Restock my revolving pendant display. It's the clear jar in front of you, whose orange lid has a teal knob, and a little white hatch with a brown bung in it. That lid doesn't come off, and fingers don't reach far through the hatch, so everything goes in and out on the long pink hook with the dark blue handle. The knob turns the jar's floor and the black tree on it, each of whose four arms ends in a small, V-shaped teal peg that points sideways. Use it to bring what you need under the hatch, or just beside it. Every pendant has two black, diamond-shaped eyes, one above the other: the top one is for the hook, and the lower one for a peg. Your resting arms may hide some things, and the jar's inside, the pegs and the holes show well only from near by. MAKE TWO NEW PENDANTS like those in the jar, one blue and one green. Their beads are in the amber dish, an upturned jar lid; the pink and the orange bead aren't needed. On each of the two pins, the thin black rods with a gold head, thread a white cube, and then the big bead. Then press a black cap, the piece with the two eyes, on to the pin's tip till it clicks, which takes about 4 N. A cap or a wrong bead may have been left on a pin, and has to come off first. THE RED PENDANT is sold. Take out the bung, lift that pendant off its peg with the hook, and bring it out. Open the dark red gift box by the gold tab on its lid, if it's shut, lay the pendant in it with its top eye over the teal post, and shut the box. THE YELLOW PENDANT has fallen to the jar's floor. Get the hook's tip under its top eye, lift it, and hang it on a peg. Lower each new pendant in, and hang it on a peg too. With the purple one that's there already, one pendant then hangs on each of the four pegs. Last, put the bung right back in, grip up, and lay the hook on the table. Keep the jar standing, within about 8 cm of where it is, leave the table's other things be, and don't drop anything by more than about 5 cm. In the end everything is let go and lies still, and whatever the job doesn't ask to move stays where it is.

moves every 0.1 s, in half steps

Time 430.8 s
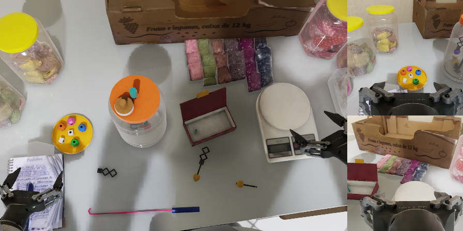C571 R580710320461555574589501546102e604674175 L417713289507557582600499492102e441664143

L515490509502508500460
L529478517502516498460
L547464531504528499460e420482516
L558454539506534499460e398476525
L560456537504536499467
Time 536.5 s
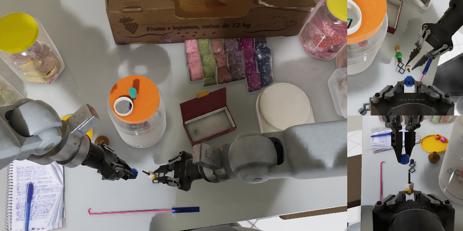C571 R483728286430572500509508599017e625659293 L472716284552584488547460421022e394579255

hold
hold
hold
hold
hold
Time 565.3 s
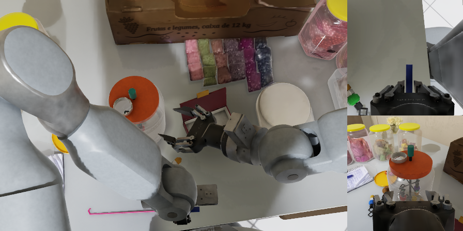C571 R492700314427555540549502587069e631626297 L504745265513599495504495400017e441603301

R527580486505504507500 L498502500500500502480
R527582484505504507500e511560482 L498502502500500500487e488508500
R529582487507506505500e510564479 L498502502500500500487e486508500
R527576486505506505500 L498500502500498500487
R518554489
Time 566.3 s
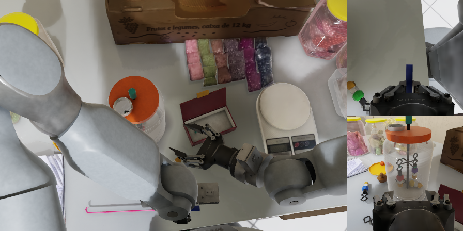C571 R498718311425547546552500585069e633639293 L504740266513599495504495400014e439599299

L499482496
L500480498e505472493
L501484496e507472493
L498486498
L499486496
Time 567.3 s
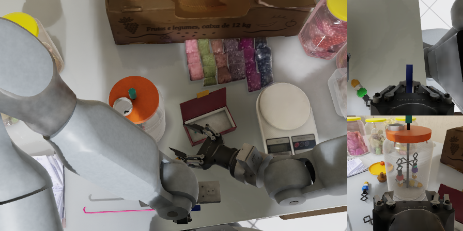C571 R498718311425548546553500585069e632639294 L504734266513599495504495400014e439592296

hold
hold
hold
L495484503499500496490
L490468508500500490490
L482450521503498484490
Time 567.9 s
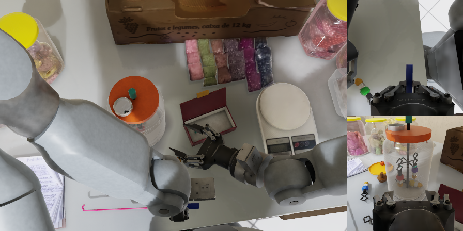C571 R498718311425548546553500585069e632639294 L503729267518598495504495400014e432587292

L476436520503498482490e419430429
L475430524503498480490e424422413
L476430522504498478490
L475432524503496480490
L476432522503496480490e422462393
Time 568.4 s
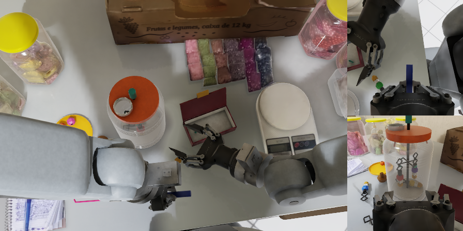C571 R498718311425548546553500585069e632639294 L497712273536593498504496400014e410573268

L477430526504498478490e425474385
L475432526504498478490
L477432528503496480490
L478430531503496480490
L478430535506496479490e438534393
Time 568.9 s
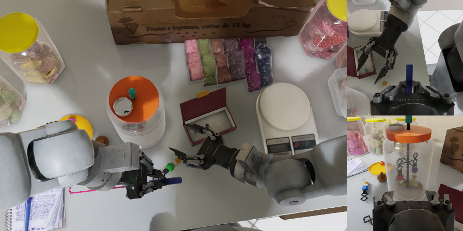C571 R498718311425548546553500585069e632639294 L491694278553585500504497400014e393572240

L476430534506496479490e441546398
L478430533504496478490
L476430534504496478490
L475432536506496479490
L475432536505496481490
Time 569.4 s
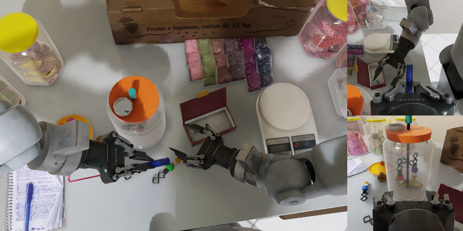C571 R498718311425548546553500585069e632639294 L486676284569573503506499400014e382584218

L476434532503496480490
L476436532503496480490e475562457
L478440531503496480490e478564466
L478440533505496481490
L478442531503496482490
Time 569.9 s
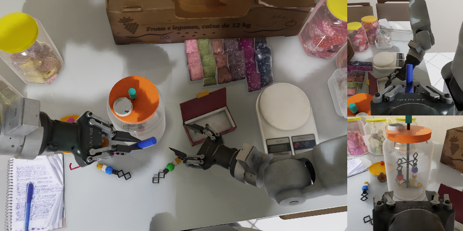C571 R498718311425548546553500585069e632639294 L481660290580560506507500400014e377597209

L479444529503496482490
L481448527505496483490
L481450527503496482490
L481452525503498484490
L481452527503498484490
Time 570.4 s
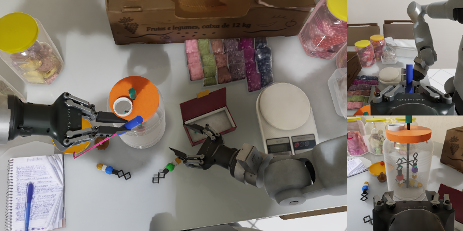C571 R498718311425548546553500585069e632639294 L477647296588547508509501400014e375603207

L480440531504496478490e491536503
L475430538505496474490e491536505
L471420548506496468490
L468414553506494465490
L473434552504494468490
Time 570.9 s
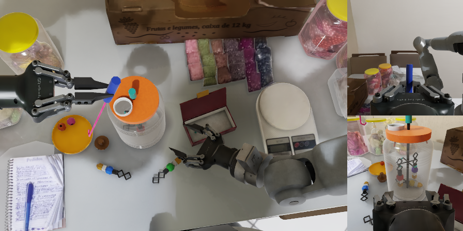C571 R498718311425548546553500585069e632639294 L472628305597520512512501401014e374607209

L479448547503494472490
L486462544503496474490
L488468543503496474490
L489476539502496478490
L489476537502496478490
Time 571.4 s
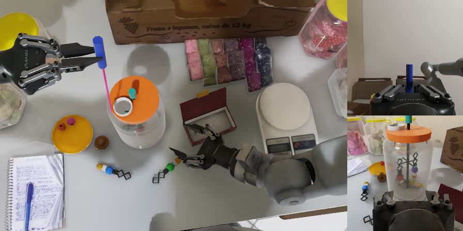C571 R498718311425548546553500585069e632639294 L470617315599495515515500401014e375602217

L493490527503498484490
L495510517501498492490
L496508509e499510508
L497506504
L497506504
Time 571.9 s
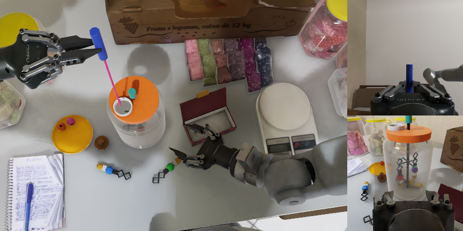C571 R498718311425548546553500585069e632639294 L469618318598490516516500401014e375602221

L497512504
L498512502
L498512502
L497508504
L497504504
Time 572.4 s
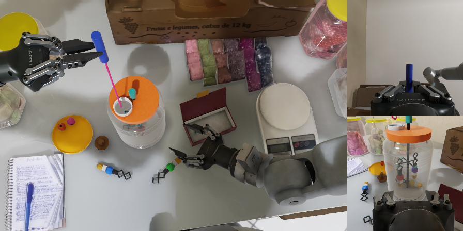C571 R498718311425548546553500585069e632639294 L469620318598489516516500401014e375602221

hold
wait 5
L500508500
L502516502
L502540502
L500560500
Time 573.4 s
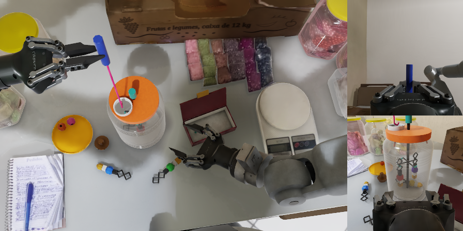C571 R498718311425548546553500585069e632639294 L469626319598489517517501401014e375603222

L500558500498494500490
L500546500498490500490
L503536496498486498490
L503532496498484500490e490550454
L505528493498486498490e490556452
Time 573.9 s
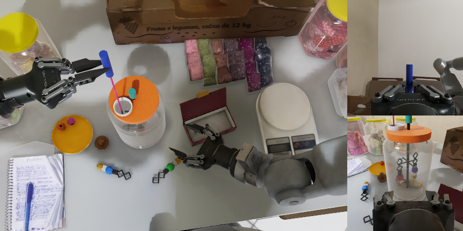C571 R498718311425548546553500585069e632639294 L468638320595490528529500404014e374610217

L505526495500486498490
L505528495500484498490
L505528495498484498490
L507528495498486498490
L507526497500486498490
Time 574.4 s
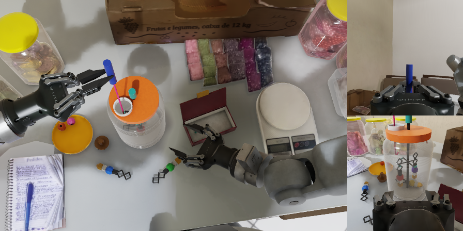C571 R498718311425548546553500585069e632639294 L468646320590490543543500410014e374626205

L505528495498486498490
L505526493498484498490e517570448
L507524495500484498490
L507524495502486498490
L505536495500490500490
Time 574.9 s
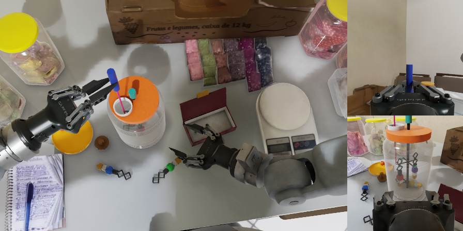C571 R498718311425548546553500585069e632639294 L469654320583490555555499417014e377638195

L503548496496494499490
L500554498494498499490
L498554500
L497544504496500501490e498502514
L498536502e501516504
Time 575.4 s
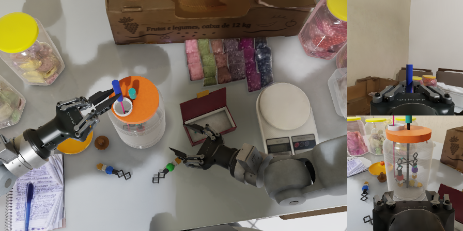C571 R498718311425548546553500585069e632639294 L469667320582492557557496418014e376637198

L498526500
L498524500
L500518500
L500514500
L500512498
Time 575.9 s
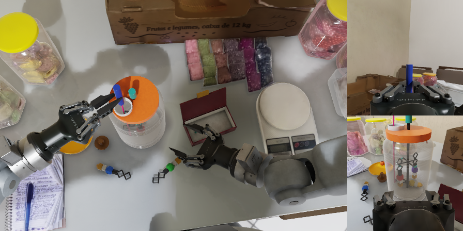C571 R498718311425548546553500585069e632639294 L468672320582492557557496418014e377641197

L500512498
L500510498
L500510498
L502506500
L502502500
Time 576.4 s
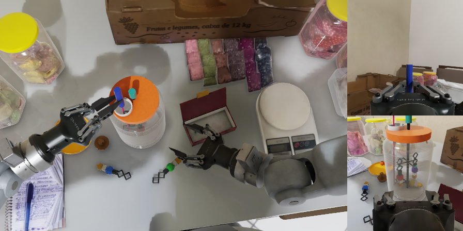C571 R498718311425548546553500585069e632639294 L468674320582492557557496418014e377644197

hold
hold
hold
L499504496502500498490
L497506493
L493506495504500499490
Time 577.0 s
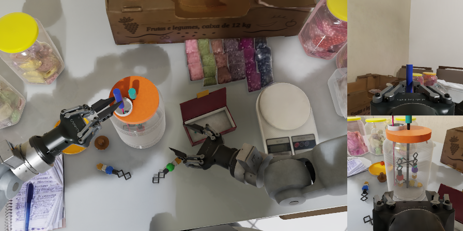C571 R498718311425548546553500585069e632639294 L468675319582491557557497418014e378645196

L491504496508500499490
L489498502506500499490
L491492503
L496482501e504504491
L498478500e504500489
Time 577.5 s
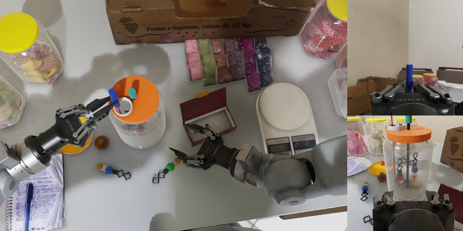C571 R498718311425548546553500585069e632639294 L466673319582489556557499418014e378646196

L502472498
L504470499502502500490
L507466497502510500490
L509462497500514500490
L504462503500514500490
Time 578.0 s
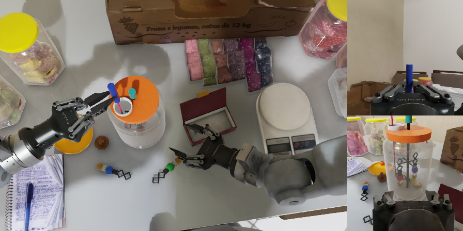C571 R498718311425548546553500585069e632639294 L467665318586488550551500414014e377644197

L506464501500516500490
L504464501500516500490
L504464501500516500490
L504464503500514500490
L502462502500514500490
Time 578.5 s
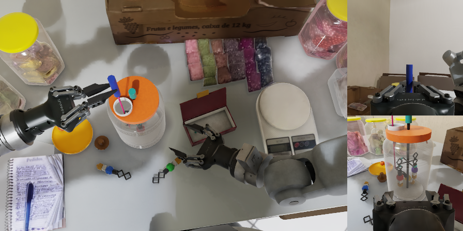C571 R498718311425548546553500585069e632639294 L469656318592488537537499407014e377647203

L500464500500516500490
L498464502502516500490e509540530
L498464502502516498490
L496462501502516498490
L496464501502516500490
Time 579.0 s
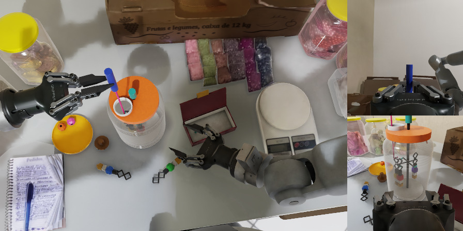C571 R498718311425548546553500585069e632639294 L469647317597488522522500402014e379655211

L498464502502516500490
L498480502500508500490
L497494504
hold
hold
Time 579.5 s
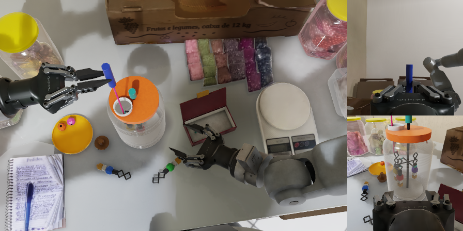C571 R498718311425548546553500585069e632639294 L469643317598488516517500401014e379657216

hold
hold
hold
hold
hold
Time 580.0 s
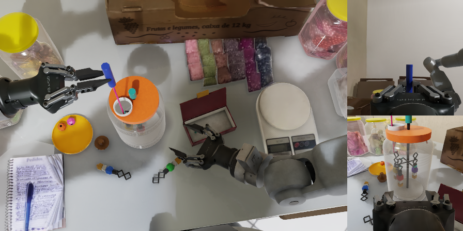C571 R498718311425548546553500585069e632639294 L468643317598488517517500401014e379657216

hold
hold
hold
hold
hold
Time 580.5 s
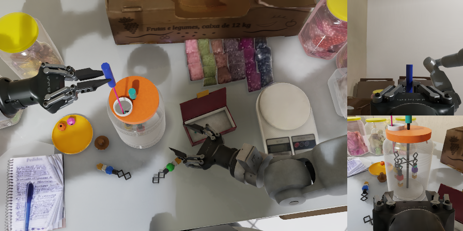C571 R498718311425548546553500585069e632639294 L468643317598488517517500401014e379657216

hold
hold
hold
hold
hold
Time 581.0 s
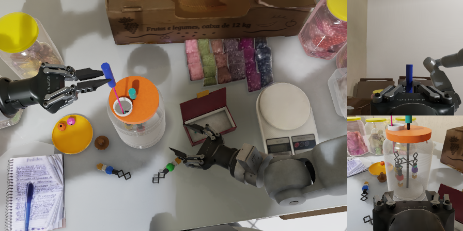C571 R498718311425548546553500585069e632639294 L468643317598488517517500401014e379657216

hold
hold
hold
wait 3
L497500506
L496500509
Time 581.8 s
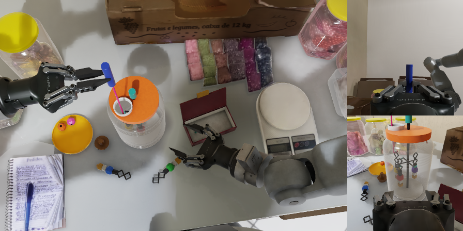C571 R498718311425548546553500585069e632639294 L468643318598489517517500401014e379657216

L493500515
L491502519
L493502519
L495502517
L498510510
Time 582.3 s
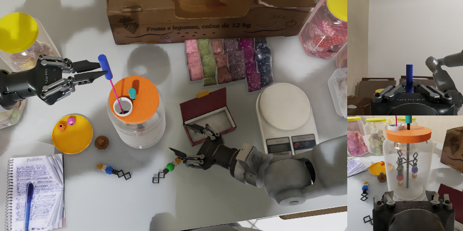C571 R498718311425548546553500585069e632639294 L466644322598489517517500401014e380660220

L499518506
L502518498e498494500
L503516492e495488495
L502510486
L505504481
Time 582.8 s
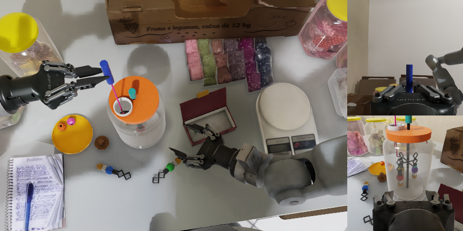C571 R498718311425548546553500585069e632639294 L467648321598488517517500401014e380659219

L507480483
L506458487
L508444489
L510438492
L507460493
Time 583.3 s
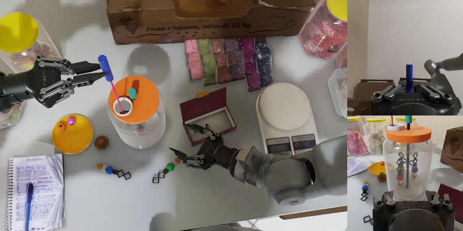C571 R498718311425548546553500585069e633639293 L468638318598488517517499401014e378654217

L505486495
hold
hold
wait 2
R501482506500492498461
R500462512501484496461
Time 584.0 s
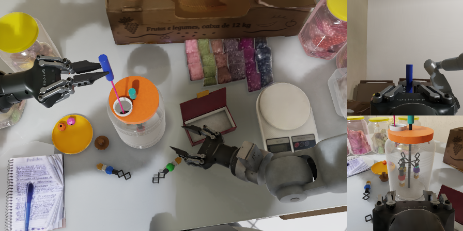C571 R498717311424549542548500587050e634636292 L469637318598488517517500401014e378653217

R499434528503476494471
R496416534503470492490
R498406546506468491500
R498406546503468492500e521458471
R500410549503470492500e511470482
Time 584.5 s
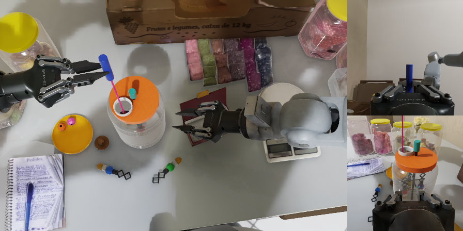C571 R497698316419555517520498598031e640621287 L469637318598488517517500401014e378653217

R500412549505470493500
R496418546506468491500
R492426543504470491500
R489436541503470492500
R487444536503468494500e462480542
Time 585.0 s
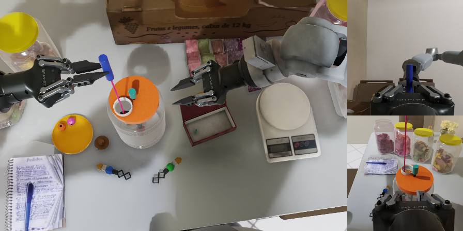C571 R495680323421561493488497599031e634612293 L469637318598488517517500401014e378653217

R486454534503468494500e455486547
R482462531501468496500
R477474526501466496500
R475480528503468496500
R470492521503466496500
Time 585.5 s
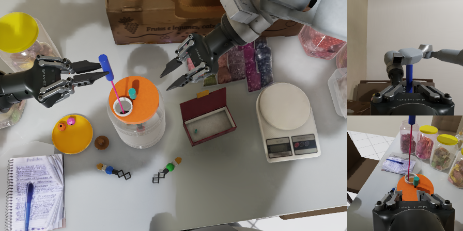C571 R490673327430565469457497590031e619608306 L469637318598488517517500401014e378653217

R468500519500466498500
R465512514498466500500e416518552
R465518514498468500500e412526549
R464518510498470500500
R468516511500474500500
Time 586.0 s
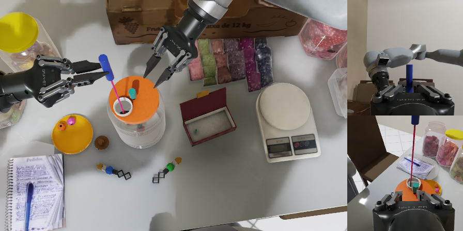C571 R482676328444565448431499573031e598611318 L469637318598488517517500401014e378653217

R476512510500480500500
R486506508500490500500
R489506506500492500500
R489506502500490500500
R486508501500490500500e458490509
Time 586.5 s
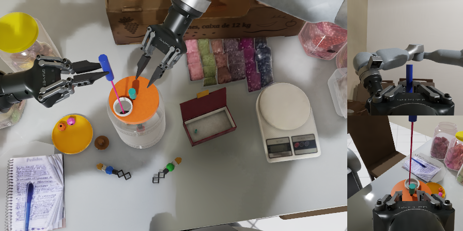C571 R478678329450564442423499564031e587613321 L469637318598488517517500401014e378653217

R489506504500490500500e458488507
R493508505500490498500
R491506505498490498500
R491506503498492500500
R493502503
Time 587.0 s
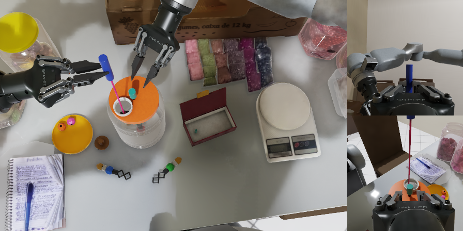C571 R476679329456564437418500558031e578612323 L469637318598488517517500401014e378653217

Re496490499
Re498490500
hold
hold
hold
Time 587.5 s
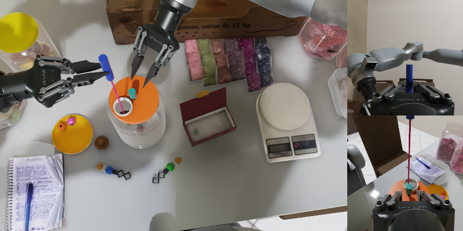C571 R476679330456564437418500557031e578612323 L469637318598488517517500401014e378653217

hold
R494512491
R487524479
R485532469
R485532469
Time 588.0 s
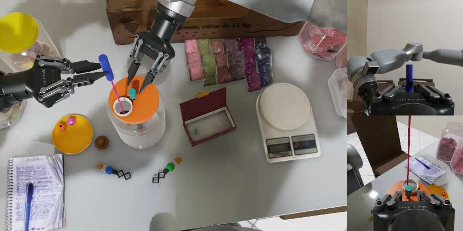C571 R473683326455564438419499558031e578612323 L469637318598488517517500401014e378653217

R491520480500500498479
R498508489500500498479
R503502496500498500486
R502500500500500500494
R502500500500500500494
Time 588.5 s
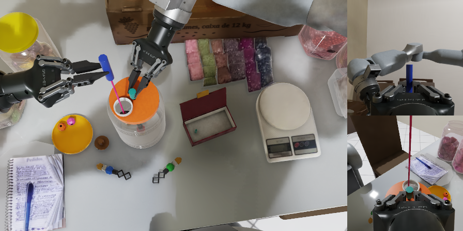C571 R472685325456564438418500558016e578613323 L469637318598488517517500401014e378653217

R502500500500500500494
R502504500
R502508500
R500508500500508500490
R500508500500516500490e527484495
R502508500500528498504e551480489
R504508499500536498500
R507506495500536498490
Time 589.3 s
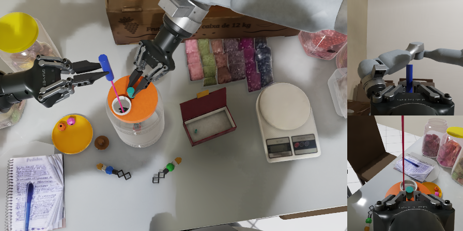C571 R471685326444564448432499573016e587610321 L469637318598488517517500401014e378653217

R507508495500536498490
R507508493500536498504
R507506493500536498500
R507506493500538498490e565518475
R505506493500538500490e563526477
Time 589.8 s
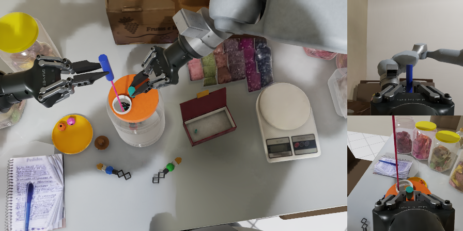C571 R472685327428564474465499594016e605610314 L469637318598488517517500401014e378653217

R504506491498536500504
R504506491498536500500
R504506491498536500490
R504506489500536500490
R504506489500536498504
